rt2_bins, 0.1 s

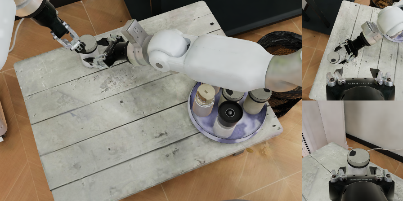R 764 72 366, 65 52 -56, 63 -77 2, 63. L 661 114 568, 6 -34 -94, -97 -25 3, 73. Camera 123 156 1265, 42 -18 -89, -39 -92 0

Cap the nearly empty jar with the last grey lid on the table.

0 121 122 135 128 128 128 94 128 128 128 128 128 128 69
